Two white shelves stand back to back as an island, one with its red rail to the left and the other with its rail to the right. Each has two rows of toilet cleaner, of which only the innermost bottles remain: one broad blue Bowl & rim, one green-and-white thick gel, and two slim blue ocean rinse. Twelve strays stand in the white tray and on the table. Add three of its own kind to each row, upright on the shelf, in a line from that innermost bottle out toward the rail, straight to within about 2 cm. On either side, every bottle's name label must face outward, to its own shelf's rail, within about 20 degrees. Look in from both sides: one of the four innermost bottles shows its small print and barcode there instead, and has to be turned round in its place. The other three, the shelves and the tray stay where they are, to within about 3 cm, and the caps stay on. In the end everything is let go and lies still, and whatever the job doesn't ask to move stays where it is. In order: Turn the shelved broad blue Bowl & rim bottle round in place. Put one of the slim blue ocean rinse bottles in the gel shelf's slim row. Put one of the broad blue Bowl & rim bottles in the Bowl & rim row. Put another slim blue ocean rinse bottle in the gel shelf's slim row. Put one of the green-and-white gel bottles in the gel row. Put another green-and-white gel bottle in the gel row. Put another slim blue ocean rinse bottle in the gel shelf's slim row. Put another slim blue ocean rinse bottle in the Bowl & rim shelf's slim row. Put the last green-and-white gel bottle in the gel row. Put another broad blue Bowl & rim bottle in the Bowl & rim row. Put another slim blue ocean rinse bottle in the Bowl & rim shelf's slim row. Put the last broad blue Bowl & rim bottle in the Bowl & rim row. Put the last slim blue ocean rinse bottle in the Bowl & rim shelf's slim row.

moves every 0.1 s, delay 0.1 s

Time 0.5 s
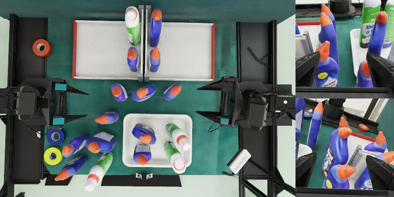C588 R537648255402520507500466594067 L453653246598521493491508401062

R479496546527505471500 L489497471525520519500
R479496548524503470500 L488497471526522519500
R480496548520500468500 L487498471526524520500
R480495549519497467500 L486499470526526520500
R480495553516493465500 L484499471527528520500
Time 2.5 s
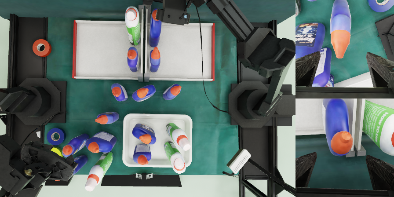C588 R510657327481598494402482506067 L430662209497600501411497545062

R503484500502500503500 L500493498
R503484500 L499493498
R503485500 L499494498
R503486500 L499496499
R502490500 L499497500
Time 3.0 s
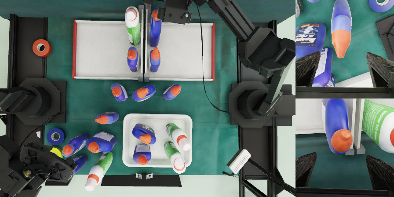C588 R510655327480598494402481506067 L430661208498600501411498546062

R501494499 L500498500
R501497500
hold
hold
hold
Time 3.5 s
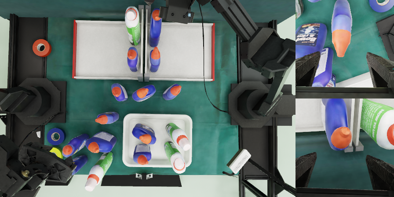C588 R510653327479598495402479506067 L430661208498600500411498546062

hold
R500512499498500497500 L500513500
R500524498496500493500 L501526499501500501500
R500540496492500489500 L500544500
R499554494489500485500 L499557501503500503500
R499550493490500486500 L499553502502500503500
R498541492492500488500 L498545503502500503500
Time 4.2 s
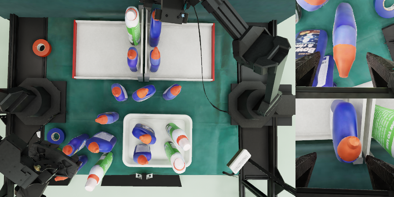C588 R511663327490599487401491507067 L431673207499600500411499546062

R497528493494499492460 L498530504502500502460
R496519493496499495460 L498520504502499502460
R497512495498500497460 L497512504502499502460
R497511496498500497463 L497511504502499502465
R497510496499500498464 L498510504502499502465
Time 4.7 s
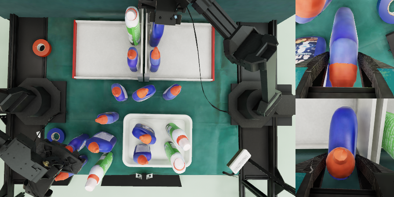C588 R512670326497598482400498508037 L431681207499600500412499547037

R497510496499499498464 L497511505502499502465
R498510495 L497509504
R498508495 L498507504
R498507495 L499506503501499501490
R498506495 L499504503
R499487493501500501490 L504490499498499498490
R500468492503500504490 L508476496495499494490
R506465489503505503490 L508464499496497495490
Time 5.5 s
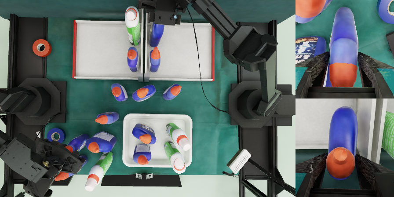C588 R512669326497598482400499508037 L431680207499600499412500547037

R510466488503511503490 L505459503498495497490
R516471484501525501490 L503461518500483500490
R520478481498536500490 L504462530500470501490
R515480482497543500490 L506477546500455502490
R510480486497546501490 L507491555500446502490
